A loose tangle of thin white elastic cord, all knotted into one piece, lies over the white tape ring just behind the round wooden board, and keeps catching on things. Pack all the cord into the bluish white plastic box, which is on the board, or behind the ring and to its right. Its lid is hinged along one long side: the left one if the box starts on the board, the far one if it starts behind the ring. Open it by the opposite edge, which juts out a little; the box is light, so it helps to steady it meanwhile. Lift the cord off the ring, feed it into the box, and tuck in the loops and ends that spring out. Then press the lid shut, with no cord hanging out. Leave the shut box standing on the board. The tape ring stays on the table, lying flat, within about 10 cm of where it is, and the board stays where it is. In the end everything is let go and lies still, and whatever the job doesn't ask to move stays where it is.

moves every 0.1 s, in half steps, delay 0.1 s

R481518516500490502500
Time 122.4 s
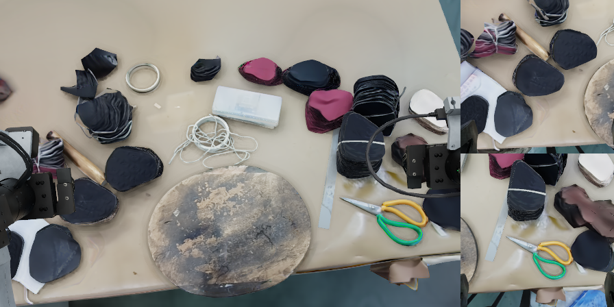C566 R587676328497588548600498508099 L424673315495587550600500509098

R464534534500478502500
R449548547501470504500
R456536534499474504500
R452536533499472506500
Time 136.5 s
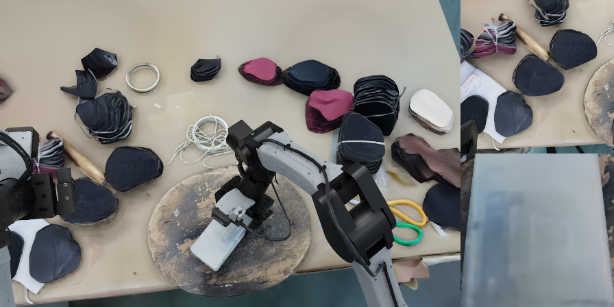C566 R502747318464578449420501560072 L424673315495587550600500509098

R499496498
R498496500
R498496500
R498496501
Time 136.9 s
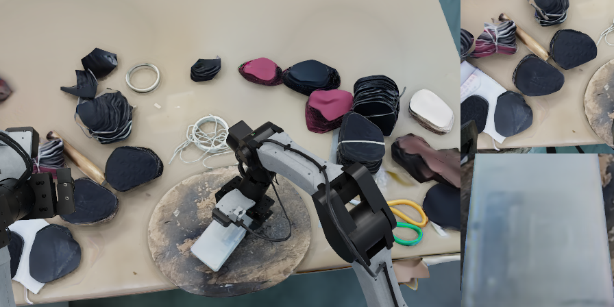C566 R502746317463578449420501559072 L424673315495587550600500509098

R498496501
R498496501
R498496501
R498496501
R498496501
R500496502
R500496502
R500496502
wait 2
R500504500
R502512500
R502516499
R503520497
R503518497497500497514
R505518497
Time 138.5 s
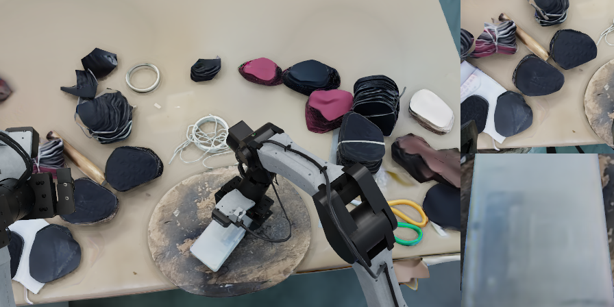C566 R501747317462578450420500560075 L424673315495587550600500509098

R505518497
R505520497497500497490
R507520498497500497490
R507520498497500495495
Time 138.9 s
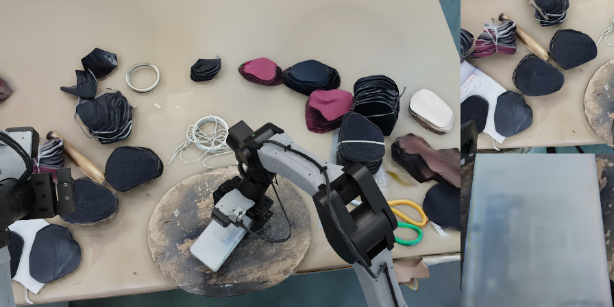C566 R501746317462577449420499560075 L424673315495587550600500509098

R507520498
R507518498
R507518498
R507516496495500495517
R508510494495500495517
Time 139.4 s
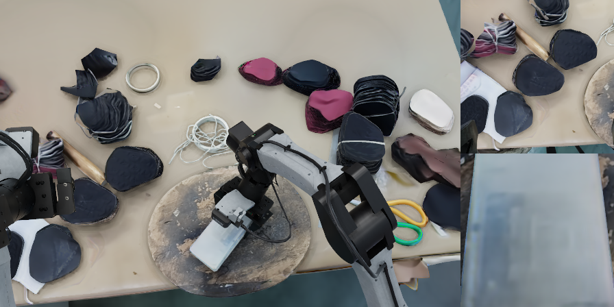C566 R501748317462577449420501560083 L424673315495587550600500509098

R508476508500500498515
R509448521504500501507
R508422535509502504500
R505404547512506509500
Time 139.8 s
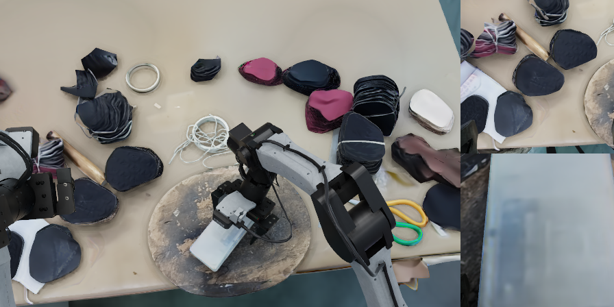C566 R502744316464576446419505559097 L424673315495587550600500509098

R511392544510510509500
R509404537512508511500
R508422527504516507500
R513438514491526502500
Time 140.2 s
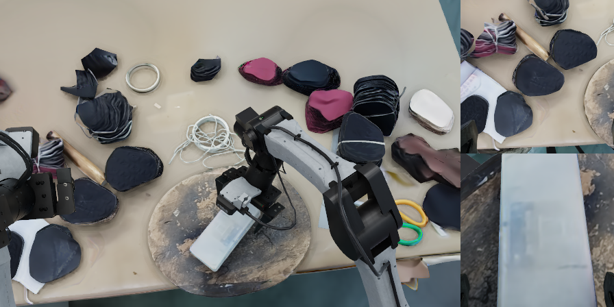C566 R505736320462576447422505562097 L424673315495587550600500509098

R519448505480536499500
R524450502476542496500
R529452493470546494500
R528454489469546492500
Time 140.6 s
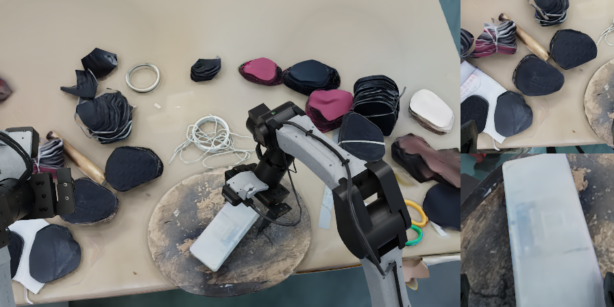C566 R509733320455570445434516574097 L424673315495587550600500509098

R528454489467546492500
R528456489467546492500
R525458492469546492500
R524460496471546493500
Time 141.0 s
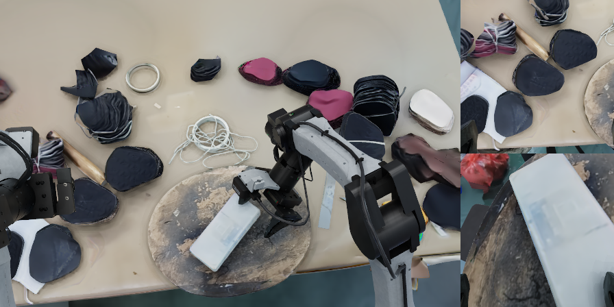C566 R514732317448563442453535581097 L424673315495587550600500509098

R521460497472546495500
R521460499472546495500
R516462500476542496500 L523518500496506501500
R512464503480536497500 L548538500493512502500
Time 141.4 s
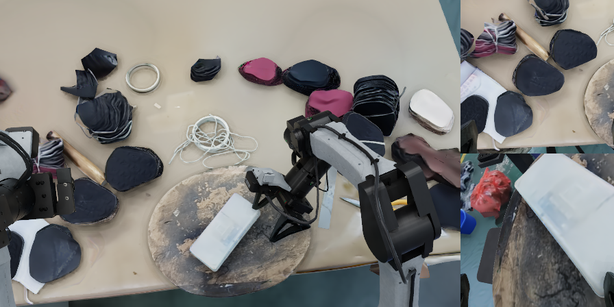C566 R519731315439557444473551581097 L424674315495587549600500509098

R510466502482534497500 L562552499491516504500
R507470506488526499500 L545536495495510503500
R507470504488526497500 L543532494495508505500
R509472504486528497500 L552536497495510505500
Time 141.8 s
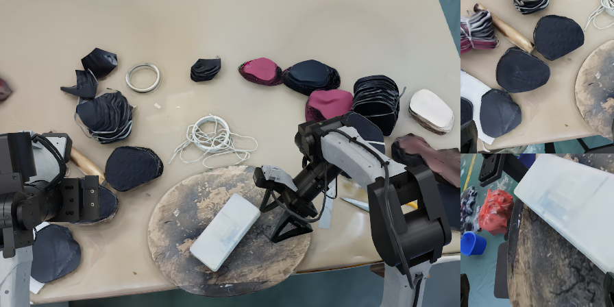C566 R520730314434553447485560579097 L433682315499590544600502500098

R512470503485530496500 L560542499493514504500
R512470503484530498500 L558548498493514504500
R510472502484530498500 L558550500490512506500
R510474502482532497500 L560554499490512506500
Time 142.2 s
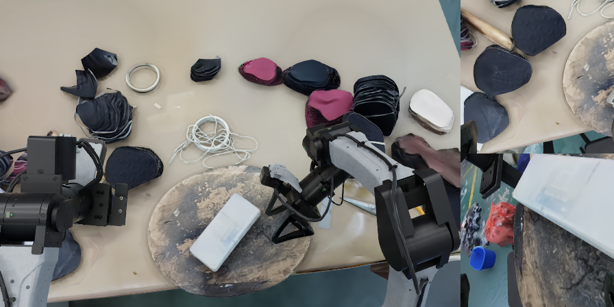C566 R522730313430551450498568573097 L445690315502592539599503488098

R507472506488524499500 L539536502493506504500
R507472506488524499500 L539542502491508504500
R507474504488526499500 L549546502490510506500
R510476502484530498500 L560554501490514506500
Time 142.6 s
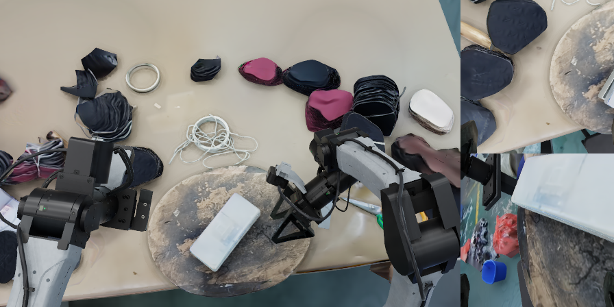C566 R523730312426549454508574567097 L453696315504593535598503481098

R512474503482532497500 L562558501488514505500
R512476503481532495500 L560558501488514505500
R510476502481532495500 L560556499488514505500
R510476502480532497500 L562558499488514505500
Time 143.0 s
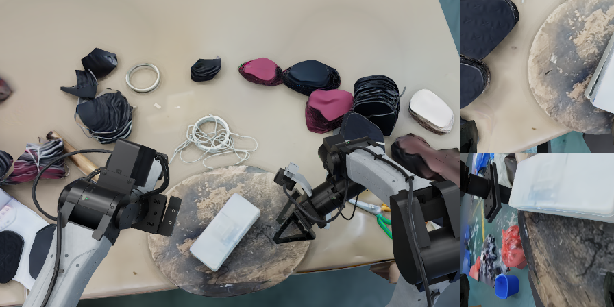C566 R525730311422548460519580557097 L465705316505595529595504470098

R510478501478532496500 L564558500490516506500
R510478502478532496500 L560558499490516506500
R510478502478532496500 L564550500491516504500
R512478501478532496500 L571542506493516502500
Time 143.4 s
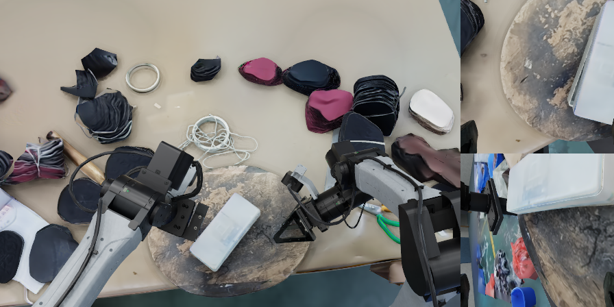C566 R527731310418547466530584545097 L475713316506597524592504461098

R512480501478532496500 L578534510494516499500
R510482501478530496500 L576538509494518500500
R508482500477530494500 L573536513494518500500
R506484500479528495500 L568536509494516500500
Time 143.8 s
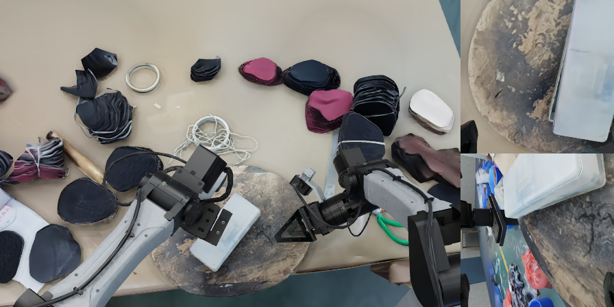C566 R529732309416546473538587530097 L486722316505598517588504452098

R506482501485522496500 L551522509497512497500
R506482501486520498500 L546516508497510497500
R507484504490518499500 L543510509499510496500
R505484503492516500500 L546514508499510498500
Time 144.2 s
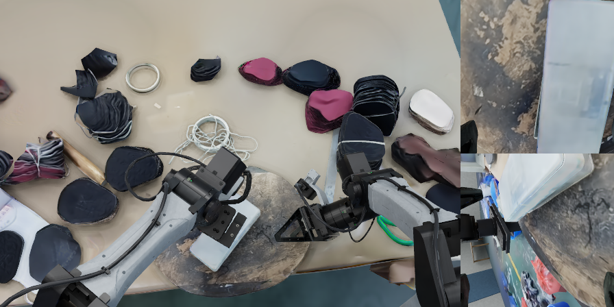C566 R529732308415547476543588519097 L491727317505599514585503448098

R505482505494514499500 L540514506499510498500
R504482507496512499500 L535508507499510496500
R504484507498510500500 L533504508499508496500
R504486507498510500500 L533504508499508496500
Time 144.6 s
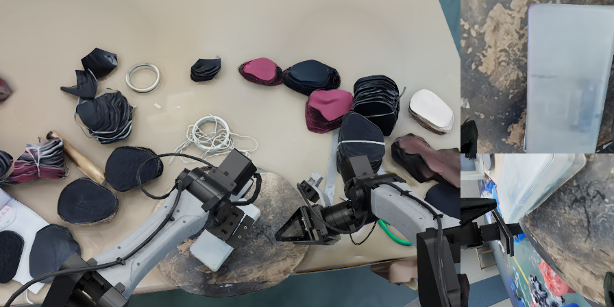C566 R529732307415547478546588512097 L495730317504599511584503445098

R505486505500510500500 L533504507499508496500
R505484505500510500500 L531506506499508496500
R504484507500508500500 L529502507501508496500
R506484510502506500500 L525498506501508496500
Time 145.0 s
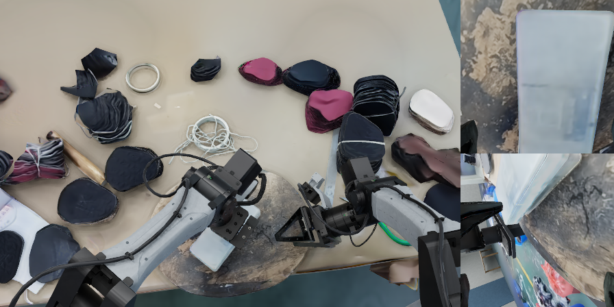C566 R530732307414547479547588508097 L497732317504599509583502444098

R506486510504506501500 L523496508503506497500
R504486509506504501500 L521494507503506497500
R502488507 L519494507503506497500
R501492504 L519494507503506497500
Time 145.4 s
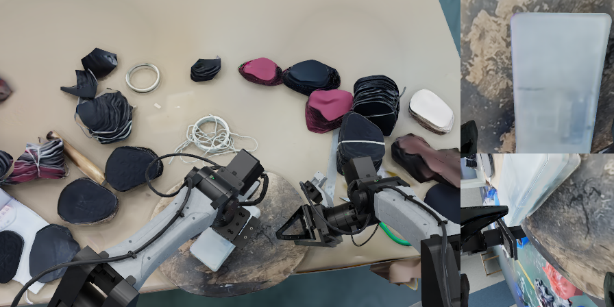C566 R530731308414547481547588508097 L497732317504599509583502444098

R501496502 L519494507503506497500
R500496502 L515496506
L508498502
L504500501
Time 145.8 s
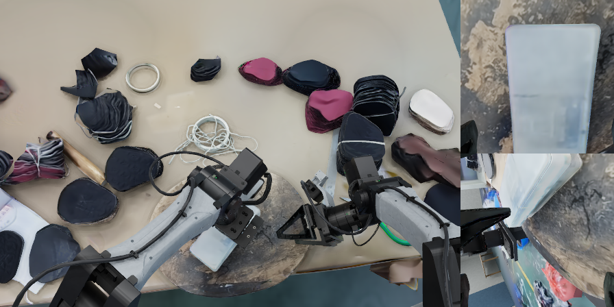C566 R530730308414547482547588509097 L499732317505599510581502442098

hold
hold
hold
hold
R491498496500498500476 L503522495498504501500
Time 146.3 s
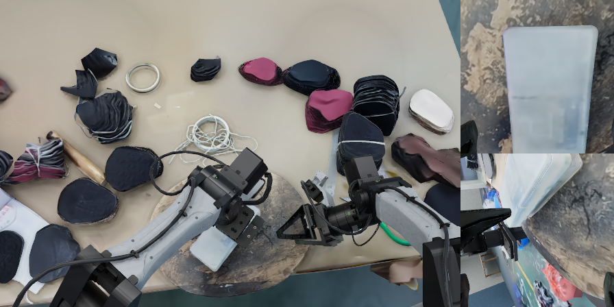C566 R530730308414547482547588509097 L499732317506599510581501441098

R486500490500498500476 L505540489495506503500
R483500487498496500488 L501552482492508506500
R482504481496496499475 L491556477490506506500
R484506481494496499475 L485552478492502506500
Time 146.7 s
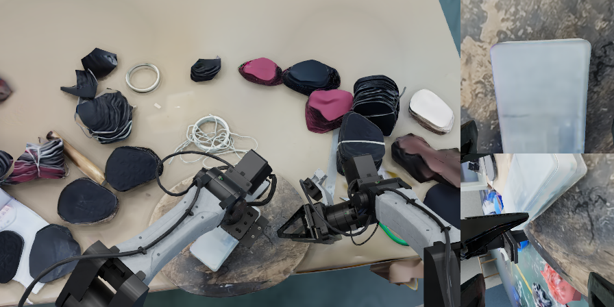C566 R529730308414547483546588511061 L502736318507599511579501439098

R487504484494498499488 L483546479492500506500
R489504485 L482538481492500506500
R488504489496498499475 L483526485495500505500
R486504490496498499475 L486516488
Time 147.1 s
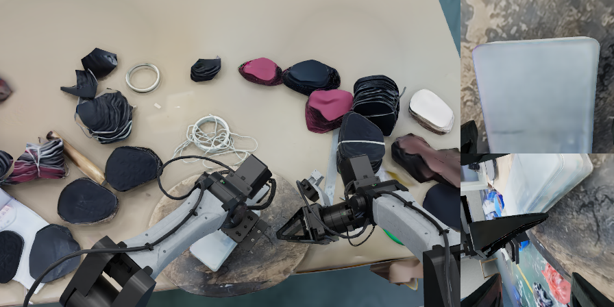C566 R528729308414547483546588510037 L502740318507599510579501438098

R488506489496498499488 L486512490
R488504489496500499475 L489508493497498503500
R488504491496500499475 L490504498500498502500
R488504491496500499493 L492502498
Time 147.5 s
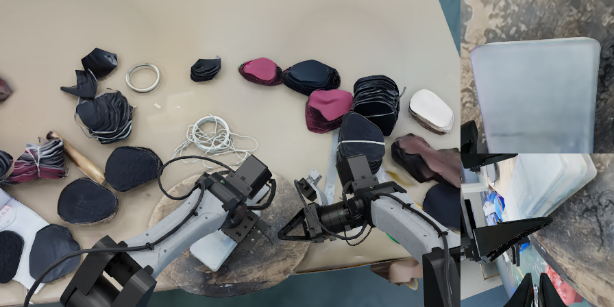C566 R526729309413547484546588510000 L502740318507599510579501438098

R493506488 L492502498
R495506486494498499500 L492502498
R495506486 L492502498
R495506488 L492502498
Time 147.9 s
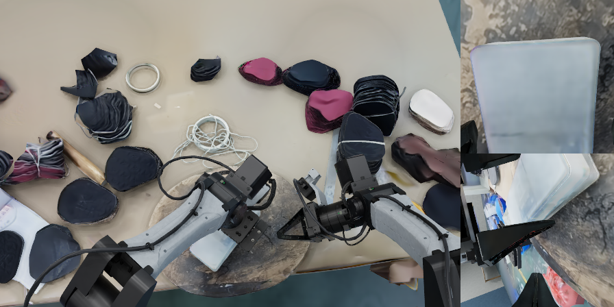C566 R526729309413547484546588509000 L502740318507599510579501438098

R495506486 L492502498
R497506489 L492502498
R498504493 L492502498
L492502498
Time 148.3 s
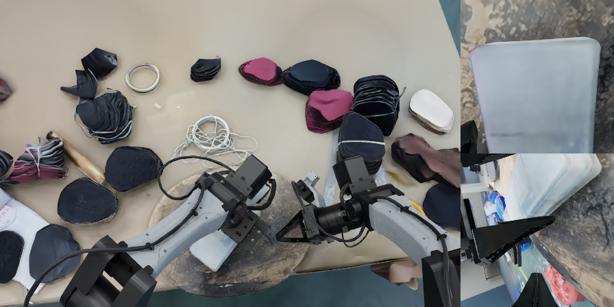C566 R525730307413547483546588508000 L502740318507599510579501438098

L492502498
L492502498
L492502498
L495502497
L495502497
L497502497
L497500497
hold
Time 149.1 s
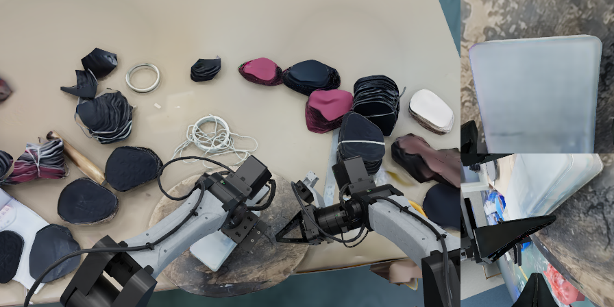C566 R525730307414547483546588509000 L502740318507599510579501438098

hold
hold
hold
L500498500500500500476
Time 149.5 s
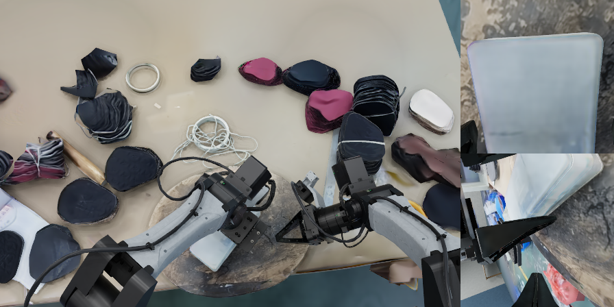C566 R525730307414547483546588509000 L502741317507599510579501438098

L500498500500500500476
L501498502500500498488
hold
hold
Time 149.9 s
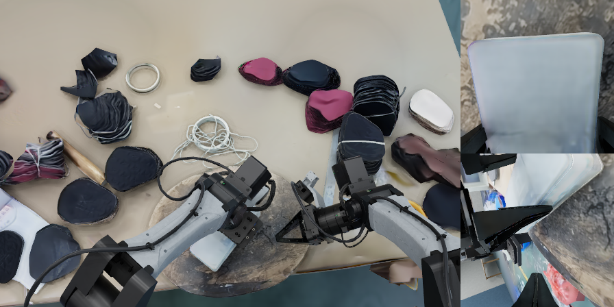C566 R525730307414547483546588509000 L502741317507599510579501438075

hold
L500498500500500500490
L500498500500500500490
L499478512498490491494
L495460526497480481494
L491468518495472480494
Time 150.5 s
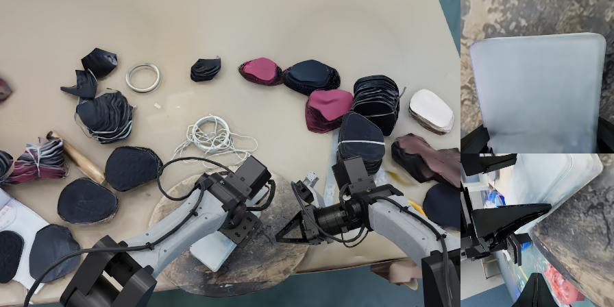C566 R525730307414547483546588508000 L501740317507599508580499440072

L493480513494470482504
L499484504492470482500
L498486500491466479500
L495486503491462477500
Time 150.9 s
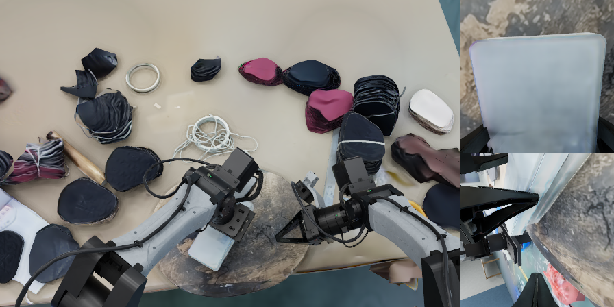C566 R525730307414547483546588508000 L498739318513599505588491454072

L497482505492460473500
L497482503493458469500
L496482501491458469500
L494482499490458466500
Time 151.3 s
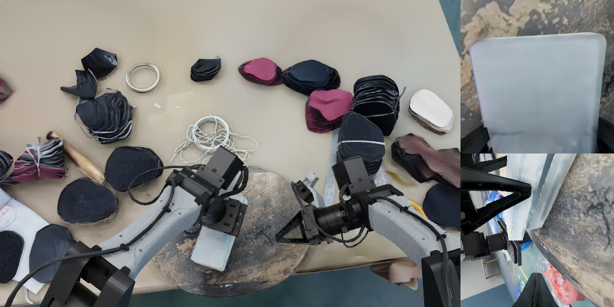C566 R525730307414547483546588508000 L496738319523597507594480473072

L496482499491458463500
R495512497498500500500 L495482497491458461500
R488522491497500497500 L495480495492460459500
R484524490495500497500 L496480493492462457500
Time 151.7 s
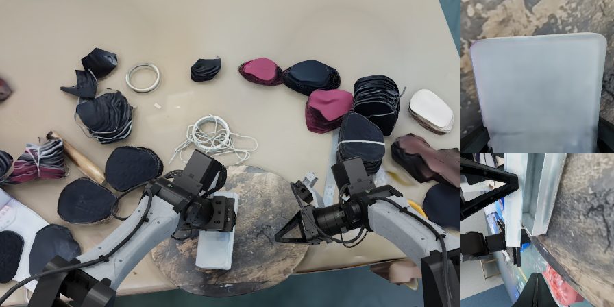C566 R524731307413547483546588510000 L494737319537592512593463494072

R484522490493502496500 L496480493495464455500
R485520496495502497500 L494482490495466453500
R485520494493502496500 L493482488495470453500
R485520496493502496500 L493484486495476453500
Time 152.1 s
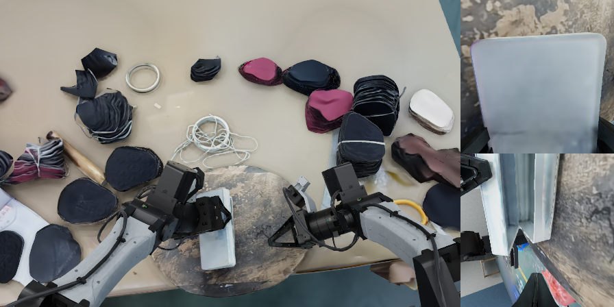C566 R521734306413547481546588510000 L492735318553581524582444510072

R487520495495504497500 L496486484496480458500
R490516498495504497500 L499488487497488464500
R490514498495504495500 L503488488497496464500
R489512501 L504488491501502463500
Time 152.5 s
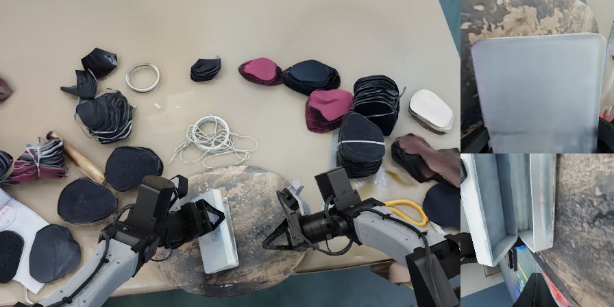C566 R518736305413546481545589509000 L490734317564570531569429516072

R491512502 L505488489501504465500
R497508503499504498500 L504490485502508461500
R499504504 L502490484503508455500
R501502504 L504492485500508467500
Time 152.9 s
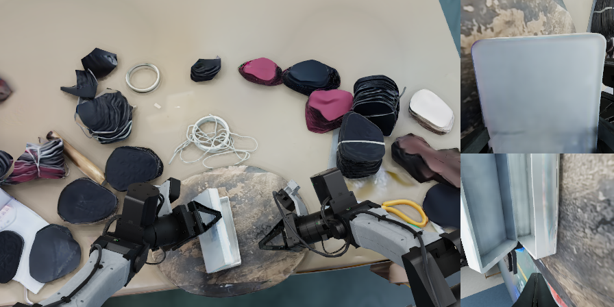C566 R517737305413547482546588509000 L489733318576554536554417511072

R501500504 L507500481491510479500
R501500504 L508502485493508488500
R501500504 L506500493496506493500
R501500504 L503500495495504495500
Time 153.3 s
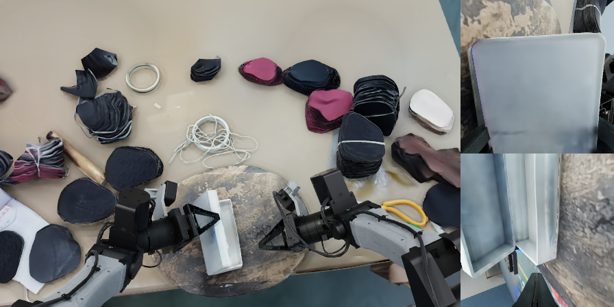C566 R517737305413547482546588508000 L490732316580550533549413511072

R501500504 L503502497497504495500
R501500504 L502502499497504495500
hold
hold
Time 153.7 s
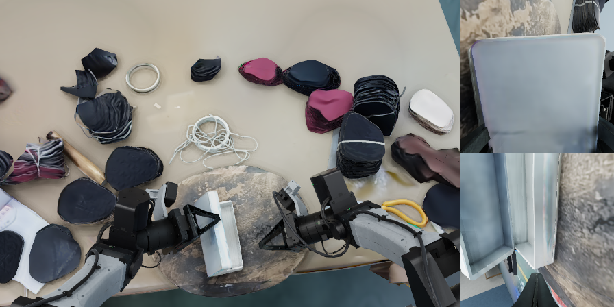C566 R517737305414547482547588508000 L490733315582549531547413512072

L501496502
L499496504
L499496504
L499496504
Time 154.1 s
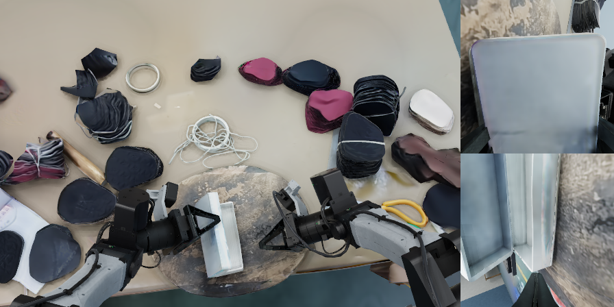C566 R517737305414547482547588508000 L490733315582548530547412512072

L501498504
L499498504
L499498504
L501498504
L501498502
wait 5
R477502494 L500504500
R454506486 L500512498500500502500
R442512477495500497500 L499514498498500501514
R446524468484502492500 L499514496498500501513
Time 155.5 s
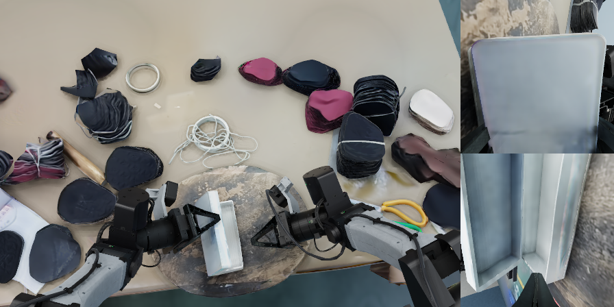C566 R510735306412545484543589516000 L490733315582548531547412512076

R464542472482504489500 L500510494498500501522
R479556478484506490500 L498508493498500501514
R494564482486506490500 L495484495500500516507
R505566481486504490500 L493456496505500530500
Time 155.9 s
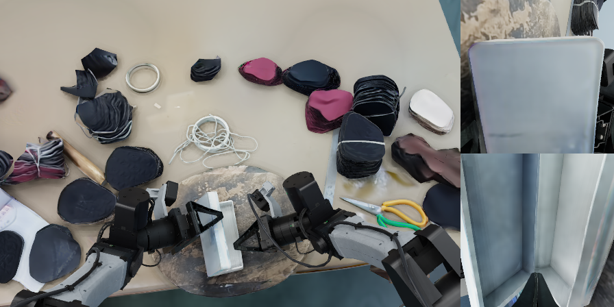C566 R503738305412545483543589513000 L490735314581551528549414516097

R509554480488502491500 L494440515517496539500
R509538480492502492500 L501440529526496542500
R506526483493500494500 L500476525515492547500
R506522483495500495500 L497498520506488551500
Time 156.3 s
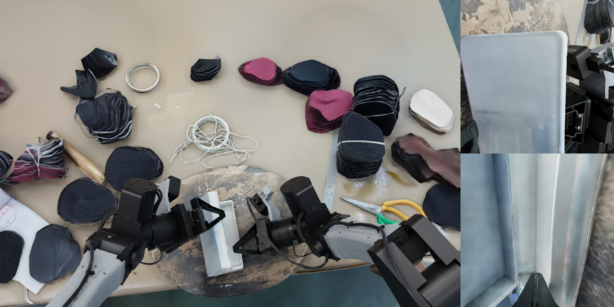C566 R503742304413546483545589510000 L490727315569566529565425514097

R506522483495500495500 L497500526508486550500
R506522483495500495500 L496502530510486550500
R505518487495500495500 L492512531507484551500
R504512493 L492516533507484551500
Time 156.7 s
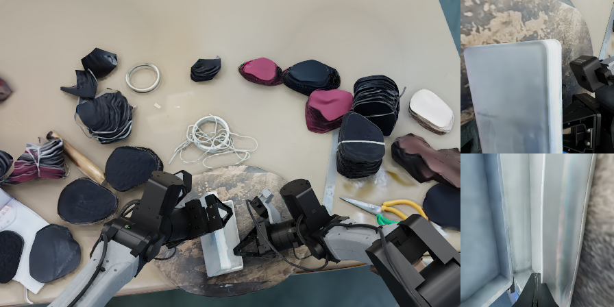C566 R504743303413547483546588509000 L492727317551580531581443515097

R503510495 L490524541509484552500
R503510495 L489534545512484551500
R503510495 L485526533509486537500
R505508495 L483514518506488524500
